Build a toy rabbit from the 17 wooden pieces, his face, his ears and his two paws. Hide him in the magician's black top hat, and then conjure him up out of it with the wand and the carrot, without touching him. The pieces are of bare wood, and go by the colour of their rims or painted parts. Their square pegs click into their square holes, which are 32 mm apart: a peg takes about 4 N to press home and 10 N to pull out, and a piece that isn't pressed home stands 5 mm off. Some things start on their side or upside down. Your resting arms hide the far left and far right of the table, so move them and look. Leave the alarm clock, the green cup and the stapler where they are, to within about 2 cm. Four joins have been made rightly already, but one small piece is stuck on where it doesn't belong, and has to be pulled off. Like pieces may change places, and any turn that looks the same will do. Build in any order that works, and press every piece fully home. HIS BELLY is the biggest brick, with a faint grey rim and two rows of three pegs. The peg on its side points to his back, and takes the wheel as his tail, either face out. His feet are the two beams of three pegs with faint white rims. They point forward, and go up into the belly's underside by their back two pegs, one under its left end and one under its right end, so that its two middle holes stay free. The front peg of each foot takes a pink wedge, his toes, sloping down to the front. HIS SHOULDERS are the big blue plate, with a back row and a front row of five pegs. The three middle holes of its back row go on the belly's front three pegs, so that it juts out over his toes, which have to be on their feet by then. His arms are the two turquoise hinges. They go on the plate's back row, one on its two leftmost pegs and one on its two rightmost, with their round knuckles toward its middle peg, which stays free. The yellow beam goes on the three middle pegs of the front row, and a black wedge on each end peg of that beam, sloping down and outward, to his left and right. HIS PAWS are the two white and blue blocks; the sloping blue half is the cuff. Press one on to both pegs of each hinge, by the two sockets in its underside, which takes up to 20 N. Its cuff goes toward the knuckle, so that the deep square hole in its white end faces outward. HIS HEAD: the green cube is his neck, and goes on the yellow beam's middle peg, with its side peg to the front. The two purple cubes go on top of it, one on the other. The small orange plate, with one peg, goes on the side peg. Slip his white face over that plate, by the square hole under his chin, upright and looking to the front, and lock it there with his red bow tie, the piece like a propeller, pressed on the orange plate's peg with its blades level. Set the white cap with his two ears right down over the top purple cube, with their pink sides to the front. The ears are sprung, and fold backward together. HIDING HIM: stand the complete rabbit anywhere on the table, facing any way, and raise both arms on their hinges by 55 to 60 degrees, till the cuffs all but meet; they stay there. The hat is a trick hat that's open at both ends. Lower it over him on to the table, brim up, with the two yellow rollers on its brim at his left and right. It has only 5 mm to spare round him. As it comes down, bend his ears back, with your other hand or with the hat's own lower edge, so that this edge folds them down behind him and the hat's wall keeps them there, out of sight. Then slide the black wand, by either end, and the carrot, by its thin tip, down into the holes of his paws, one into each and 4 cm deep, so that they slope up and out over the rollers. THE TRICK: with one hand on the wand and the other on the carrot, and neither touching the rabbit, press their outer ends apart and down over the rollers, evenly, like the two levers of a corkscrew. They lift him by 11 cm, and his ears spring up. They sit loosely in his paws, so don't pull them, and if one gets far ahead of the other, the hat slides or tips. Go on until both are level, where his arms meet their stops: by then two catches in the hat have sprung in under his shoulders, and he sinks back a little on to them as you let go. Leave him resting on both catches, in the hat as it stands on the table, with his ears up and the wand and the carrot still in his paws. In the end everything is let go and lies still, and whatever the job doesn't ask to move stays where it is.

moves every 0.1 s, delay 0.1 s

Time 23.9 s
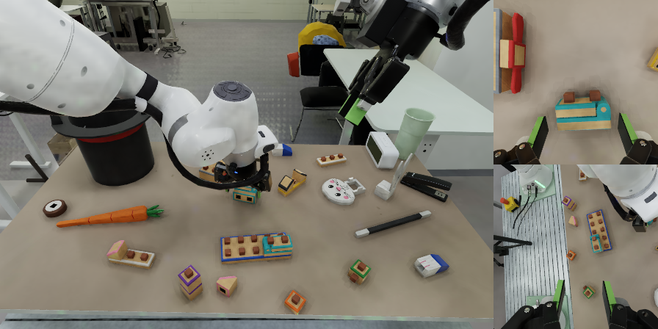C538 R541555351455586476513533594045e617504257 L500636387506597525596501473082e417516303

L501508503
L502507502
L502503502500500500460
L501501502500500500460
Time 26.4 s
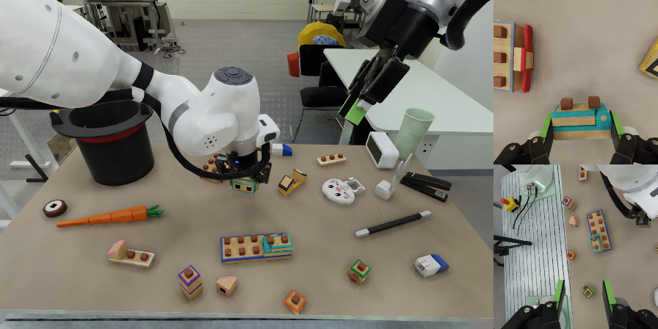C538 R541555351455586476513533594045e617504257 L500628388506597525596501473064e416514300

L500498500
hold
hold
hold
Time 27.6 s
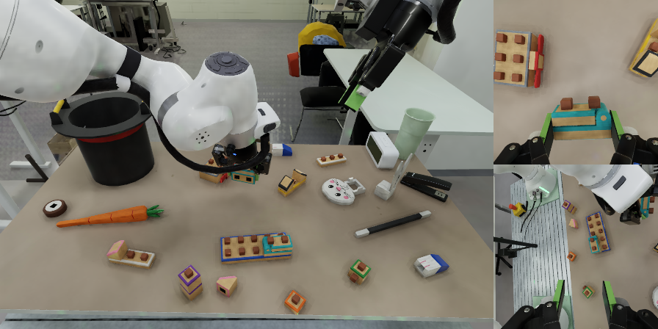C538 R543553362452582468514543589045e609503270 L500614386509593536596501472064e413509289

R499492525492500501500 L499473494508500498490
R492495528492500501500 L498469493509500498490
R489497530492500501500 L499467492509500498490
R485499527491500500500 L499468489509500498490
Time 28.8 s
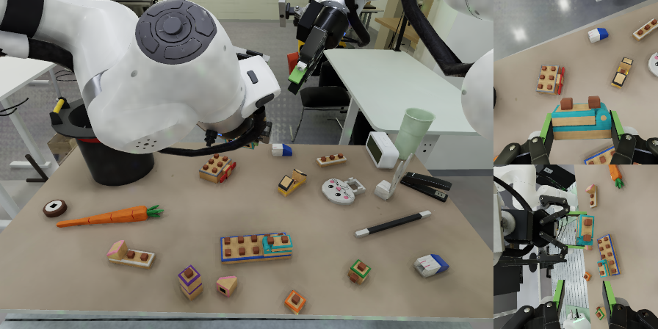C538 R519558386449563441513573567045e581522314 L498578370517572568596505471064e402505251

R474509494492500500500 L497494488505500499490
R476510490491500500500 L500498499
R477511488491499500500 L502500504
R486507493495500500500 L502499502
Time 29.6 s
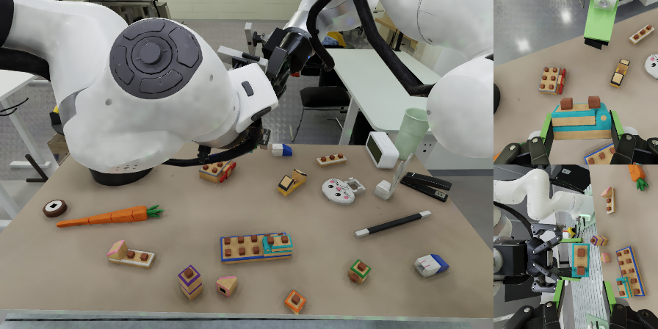C538 R504565379449552431512583554045e576527317 L497577366518568571596505471064e401507244

R496503494498500500500
R497502495
R496503494
R496503495498500500500
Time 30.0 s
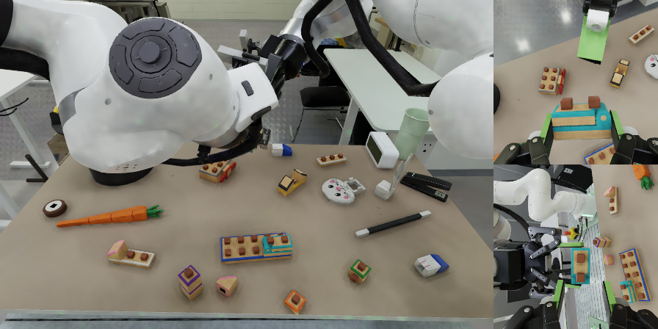C538 R502567377449551430512584553045e575526316 L497576366518568571596505471064e401507244

R497503495
R498502497
R499500498
R500499499
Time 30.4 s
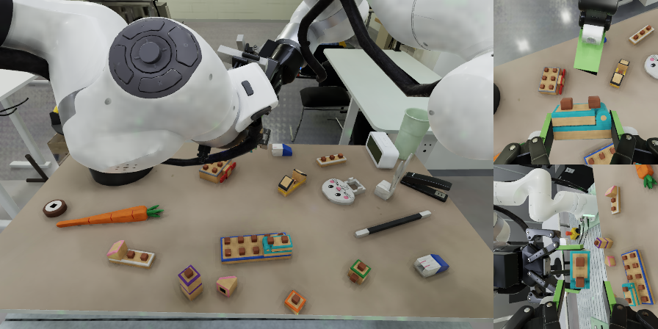C538 R501568376450550430512585552045e575526316 L497576366518568571596505471064e401507244

R501499499
hold
hold
hold
hold
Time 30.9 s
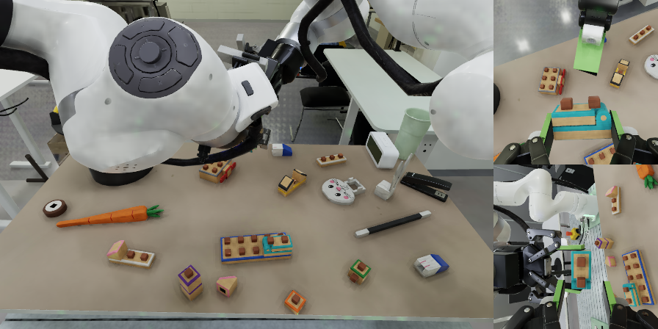C538 R501568376450550430512585552045e575525315 L497576366518568571596505471064e401507244

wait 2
R495503493
R490506486
R489508485
R493507490
R496506493
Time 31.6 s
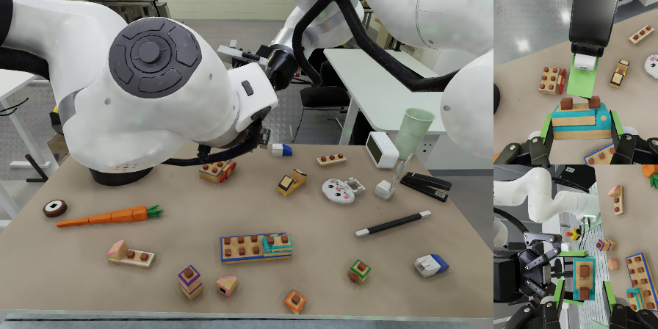C538 R497570371450550430512585552045e574523311 L497576366518568571596505471064e401507244

R495507491
R493506491
R496504494
R498503496
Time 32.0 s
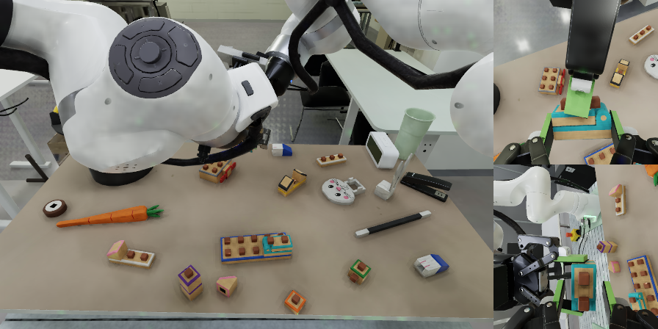C538 R495573368450550429512585551045e574521309 L497576366518568571596505471064e401507244

R498504496
R496504495
R497503496
R498502497
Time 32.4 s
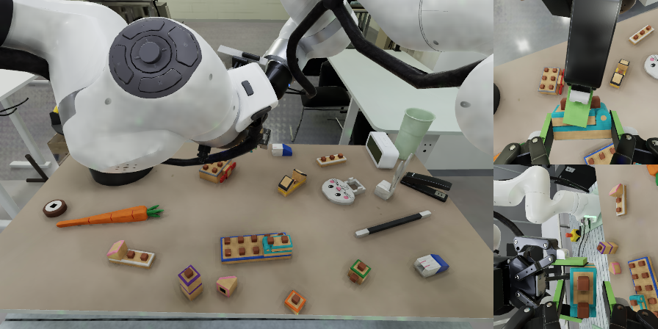C538 R494574366450550429512585551045e574520308 L497576366518568571596505471064e401507244

R498502497
R498502498499500500460
R500501499499500500460
R501500501500500501460
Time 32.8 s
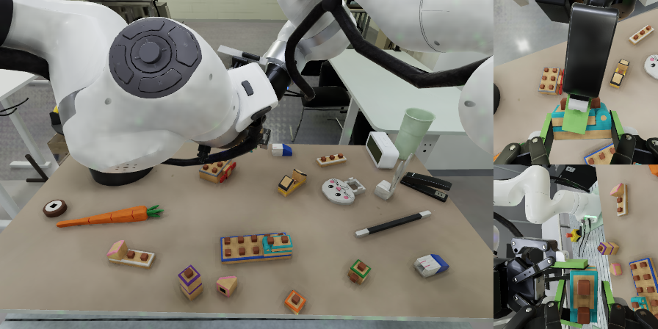C538 R494575365450550429512585551033e574520308 L497576366518568571596505471064e401507244

R500499501500500501467
R500500500500500501468
R500500500500500500468
R500500500500500500468
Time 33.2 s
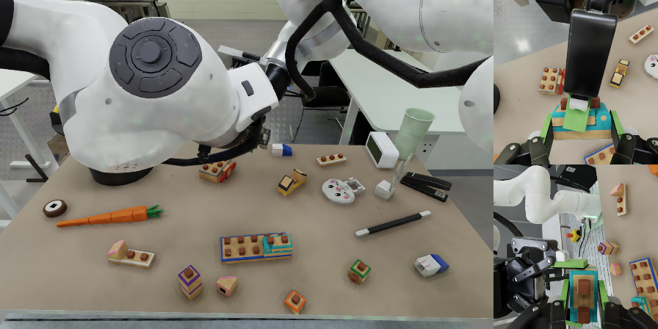C538 R494575365450549429512585551032e574520308 L497576367518568571596505471064e401507244

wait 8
L500500500500500500514
L500500500500500500512
L500500500500500500512
L500501500500500500506
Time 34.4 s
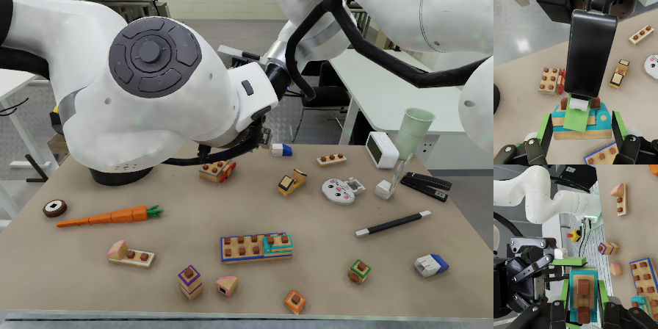C538 R494575365450549429512585551032e574520308 L497576366518568571596505471076e401507244

hold
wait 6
L500497498
L499494495
L497490489
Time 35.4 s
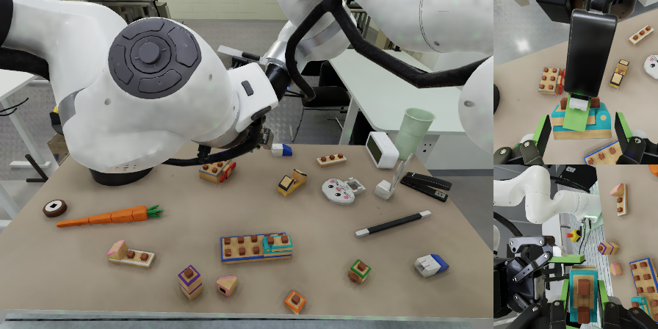C538 R494575365450549429512585551032e574520308 L497576366518568571596505471076e400507243

L495487486
L495487485
L495488486
L497494491
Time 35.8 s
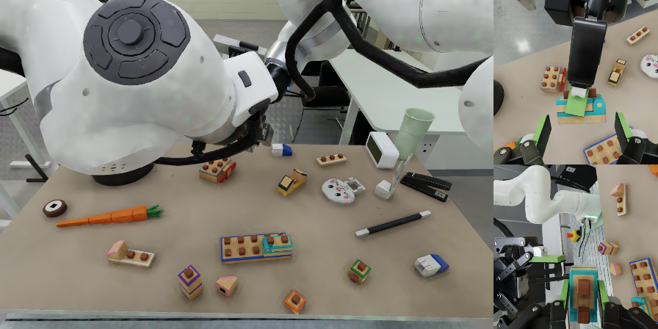C538 R494575365450549429512585551032e574520308 L496570361518568571596505471076e397508239

L498498496
hold
hold
hold
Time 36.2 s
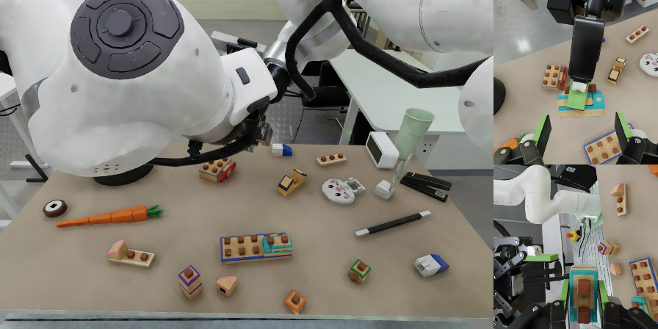C538 R494575365450549429512585551032e574520307 L495570360518568571596505471076e395509238

hold
R499499488507499500490 L498491490
R498498476514498500490 L495483482
R497507470517498500490 L486477476496500501500
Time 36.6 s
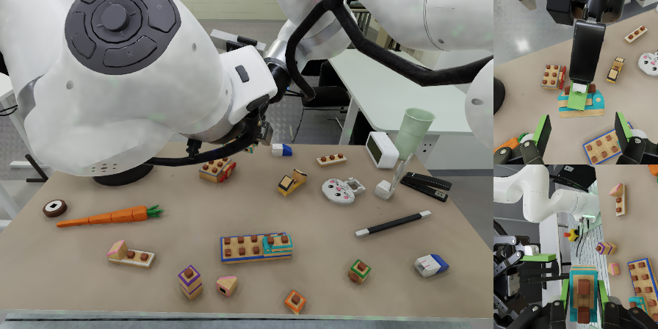C538 R493574361451556433511580559032e576517303 L495566356518568571596505471076e392509236

R499519475516498500490 L480479477492500502500
R501526485512498500490 L482484484492501502500
R499523485511498500490 L480485487493501502500
R499519485513497500490 L474487487492500501500
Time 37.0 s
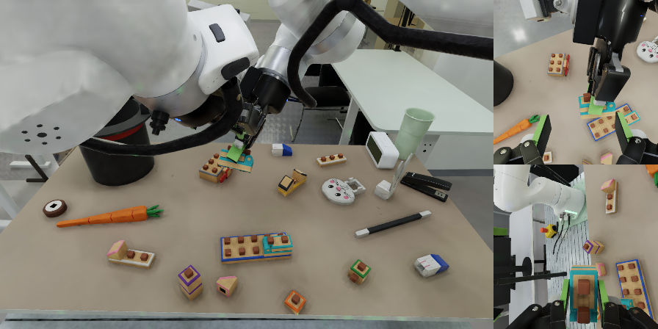C538 R492581353453567443509568572032e582509291 L488560350517575564595505470076e384512232

R500522485513498499490 L471485487492500501500
R500524485513498498490 L470488491493501502500
R500525487513497499490 L468493495492501502500
R500524488512496499490 L467494499492500501500
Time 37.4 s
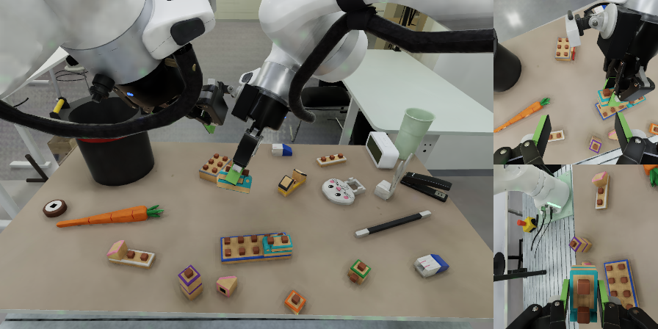C538 R492591347457579456507551585032e587506283 L474555346515583554595503469076e375515230

R500524489512496498490 L467494500492500501500
R501525491513496498490 L468496500492501502500
R500525490513497498490 L468497502492501502500
R501526491513497498490 L467497504493500501500
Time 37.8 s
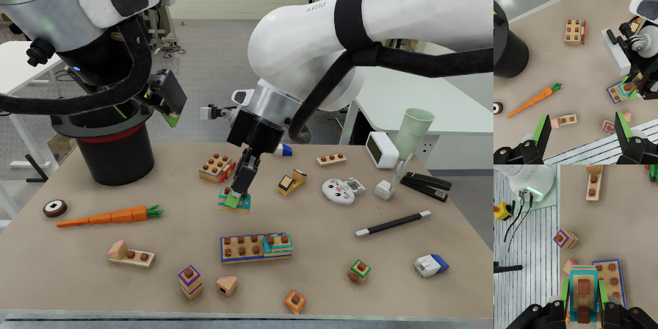C538 R491601343462587468503536593032e590504279 L460553347514589544595501468076e371516230

R501525493513496497490 L467499504493500501500
R501525494512496497490 L467500506492501501500
R500525495512496497490 L469501509492501502500
R501525496512496496490 L471503513492500502500
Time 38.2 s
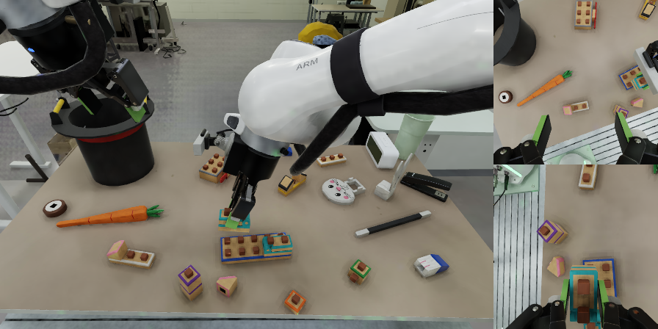C538 R491612341467593482498519598032e590504276 L446553349512593533594499467076e370516232

R501524495511496496490 L474505514493500502500
R500514497507498498490 L484502509496500501500
R500512499505498499490 L489502507497500501500
R501512500504498499490 L490505508497500501500
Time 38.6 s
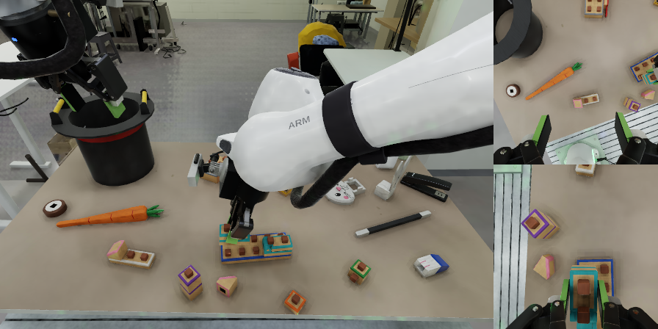C538 R492619340472595491494508600032e589504276 L439555353511596526594498467076e371514235

R500515499504498498490 L489507512496500501500
R500512499504499499490 L492504510
R500507500503499499490 L494502506498500501500
R501506499503499499490 L494502505
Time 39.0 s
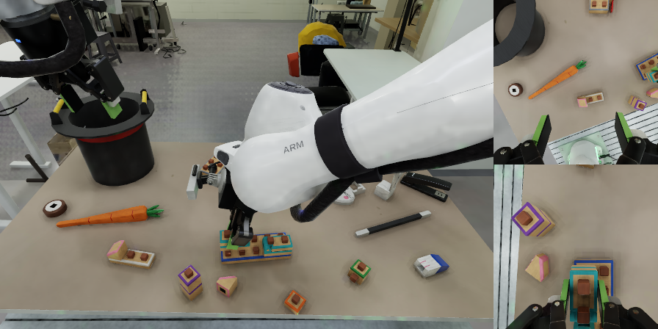C538 R492624339474596495492503600032e587504276 L435558357510597522594498466076e372512238

R500506499 L494502506498500501500
R499507499502499500490 L495502506
R500507499502499500490 L494502505498499501500
R500506500502499500490 L495501504
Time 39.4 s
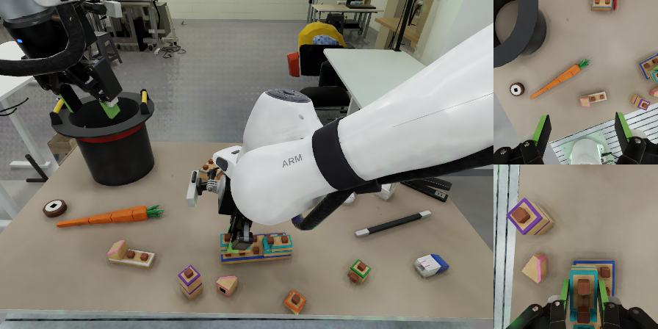C538 R492626339475597496492502600032e586505276 L433559359510598520594498467076e373512240

R500503499 L497500502
hold
hold
hold
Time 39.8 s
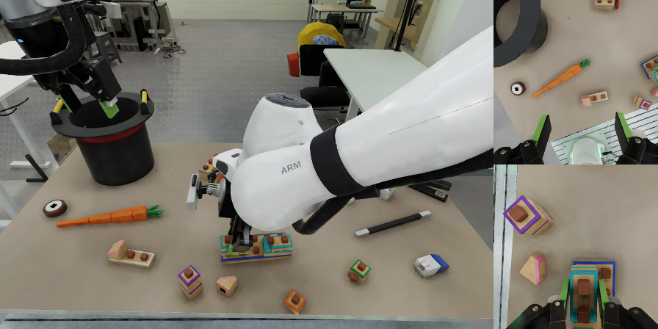C538 R492627339475597497491501600032e586505277 L433559360509598519594498467076e374511241

R499501500
R499502500
R499503500
R500503500
R500502500
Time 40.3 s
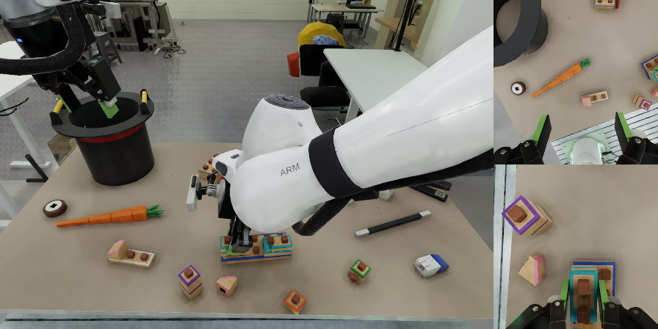C538 R492628339475597497491500600032e585505277 L433559360509598519594498467076e374511241

R500502500
R499502500
R499503500
R499503500
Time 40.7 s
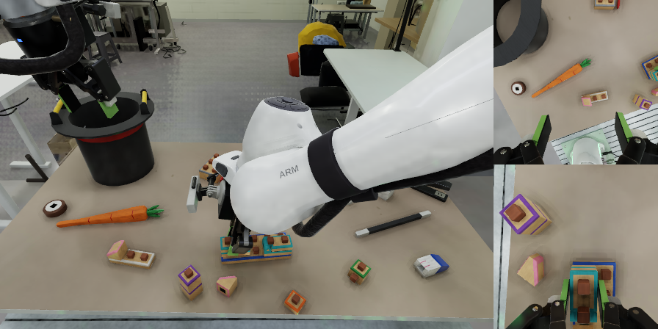C538 R492629339475597498491500600032e585505277 L433559360509598519594498467076e374511241

R499502500
R500503500
R500503500
R500503500
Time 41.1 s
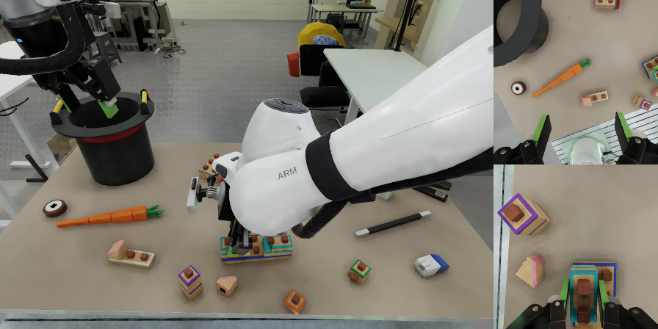C538 R492630339475597498491500600032e584505277 L432559360509598519594498467076e374511241

hold
R501504498500500499490
R502507497
R502506498
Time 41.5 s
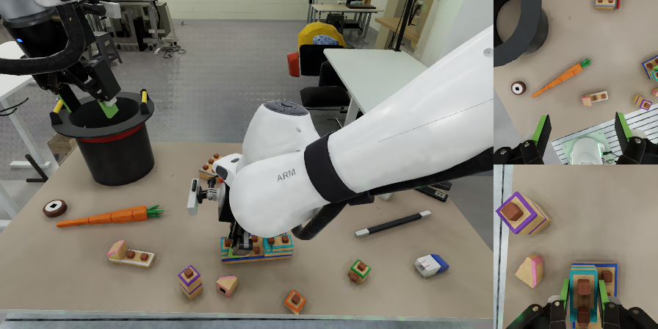C538 R492630339475597498491500600032e584505278 L432559360509598519594498467076e374511241

R503508498
R504510497499500499490
R505512496
R505512496498500498490
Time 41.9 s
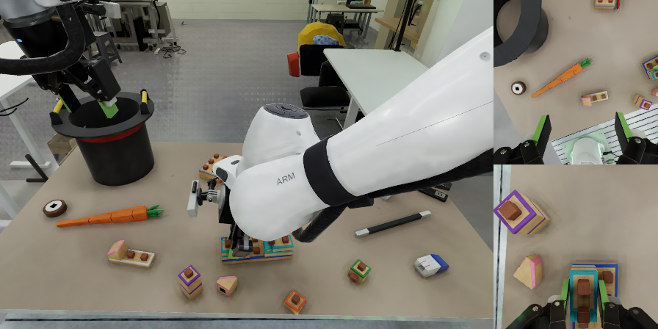C538 R492631339475597498491500600032e584505278 L432559360509598519594498467076e374511241

R505512496
R505512496
R505513496
R505513496
R505513496
R505513496
R504513496
R505513496
R505513496
R505513496
R505513496
R505513496
R505513496
R505513496
R505513496
R505513496
R502506498500500499490
R500500500
R500500500500500500514
R500500500500500500509
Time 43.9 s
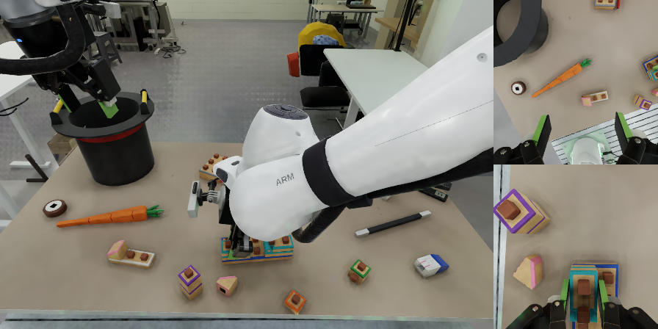C538 R492631339476597498492500600032e583505278 L432559360509598519594498467076e374511241

R500500500500500500509
hold
hold
hold
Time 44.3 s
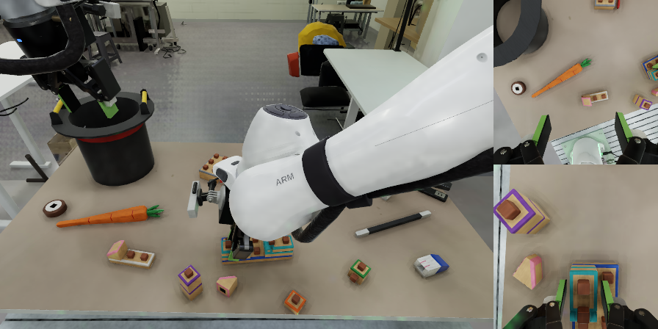C538 R492631339476597498492500600041e584505277 L432559360509598519594498467076e374511241

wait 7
R504487500 L510492494499501500474
R507474501 L520485487498502501473
R516467500 L529487481498502501477
R521471499 L530496481498502501486
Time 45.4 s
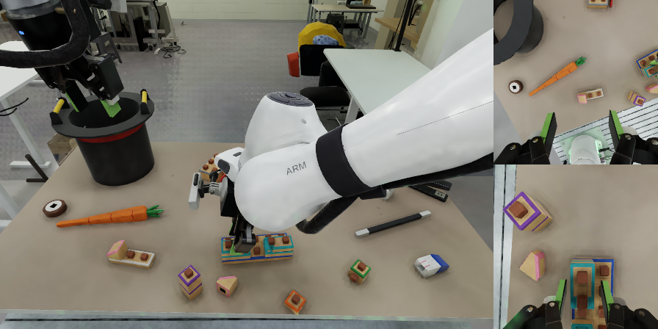C538 R495622339475597498491500600041e589504275 L439555355508598518594499465054e374511241

R522479499 L528502483497502501495
R525484499 L526507483497502501500
R531489499 L526512484498502501500
R536491499 L527518482498502501500
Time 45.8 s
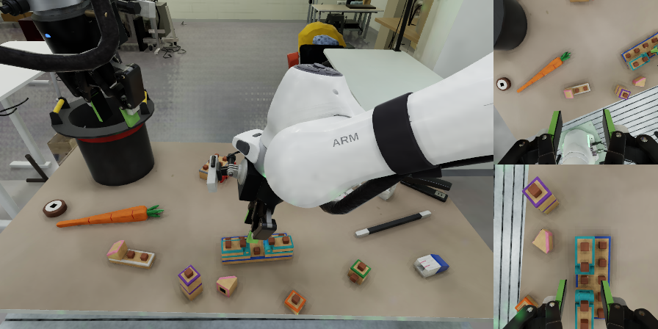C538 R505615339476597498492500600041e600503269 L450558348507599515593500462049e376510242

R522494498 L517511489
R519490499501500499500 L516511490499501500500
R523487500 L519515488498502500500
R533481500 L527522483498502501500
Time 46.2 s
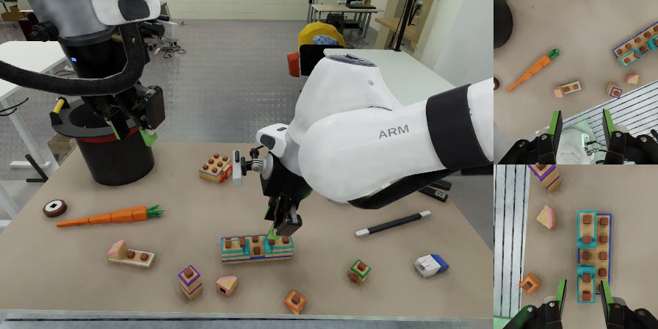C538 R515611340477597499492499600041e608503263 L458564342506599513592500460049e377510242

R522488498 L518514491
R518489499501500499500 L515512492499501500500
R520485500 L518517487498502500500
R528475500501500499500 L525525483498503501500
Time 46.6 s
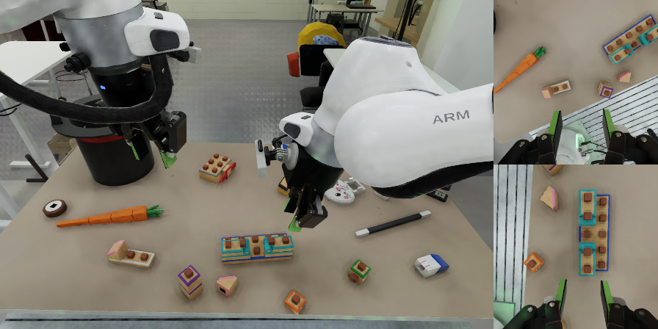C538 R525605340478597501492498600041e616504257 L465571337505599511591500458049e378509243

R519484499 L517516491
R516488500500500499500 L514514493498501500500
R520486501 L516519489498502500500
R528475501501500499500 L523529486498503501500
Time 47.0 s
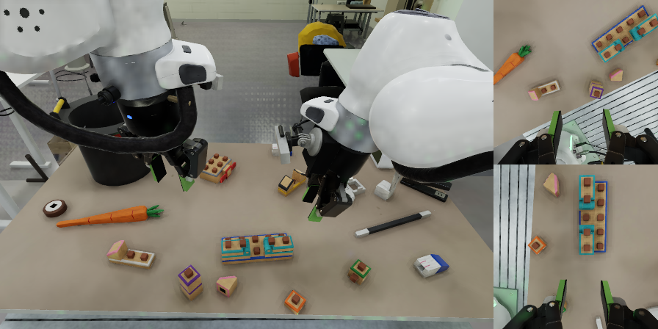C538 R533597340479598501492497600041e622506250 L472579332504600509590501455049e380508245

R519483499 L515518492
R518490500 L511516494498501500500
R523491502500500499500 L513521491
R533483502 L519532488498502500500
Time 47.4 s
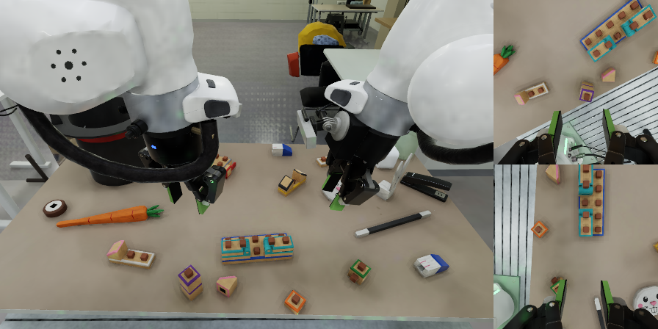C538 R543591341480598503493496600041e627509244 L478588328503600507589501454049e383507248

R520488498 L513521493
R520496500500500499500 L509518495498501500500
R526499502 L509523493498502501500
R537495502501500499500 L514535491497503501500
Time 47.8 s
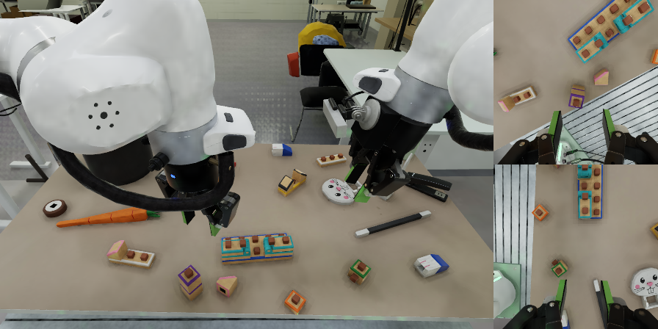C538 R554587342482598504493495600041e631512239 L482598325502600505587501452049e386506251

R523496499 L511522495
R520501499 L508518496
R526503502500500499500 L508523494499502500500
R535500502 L511534492498502501500
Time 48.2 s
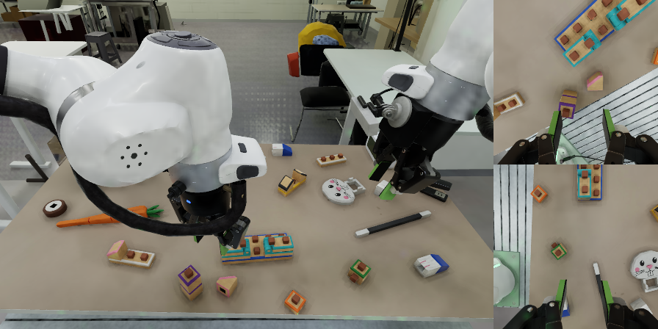C538 R565586342483598505493494600041e633516234 L485609323501600504586501449049e391505255

R522499499 L509524496
R506501498 L506515498499501500500
R498502500 L504513497
L504517497499501500500
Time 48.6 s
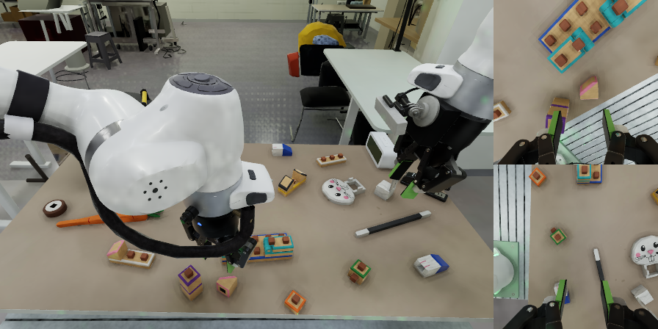C538 R571586342483598505493493600041e634518230 L488617322500600502586501448049e395504259

L505515498
L504509499
L503507498499501500500
L503507498
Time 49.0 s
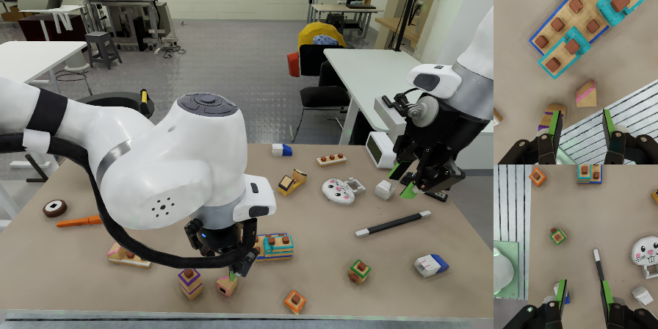C538 R571586342483598505493493600041e635518231 L488623321500600501585501447049e398504262

L503507499
L503508498
L503508498
L503505498
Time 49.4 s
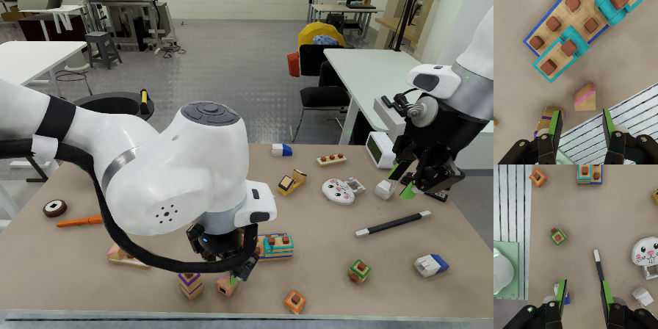C538 R571586342483598505493494600041e635518231 L489626320500600501585501447049e400504263

L502501499
hold
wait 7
L501509500
L502518500
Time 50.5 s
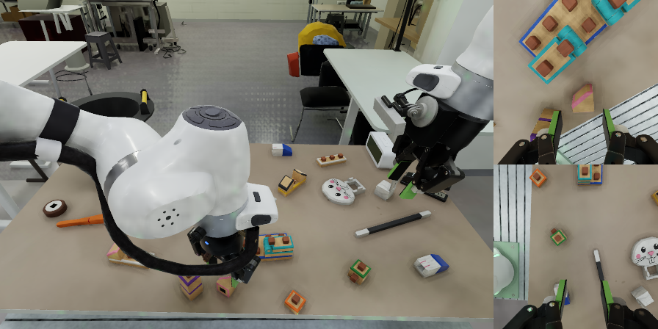C538 R571586342483598505493494600041e635518231 L489627320500600501585500447049e401504264

L502522501
L501518501
L500510501
L500509501
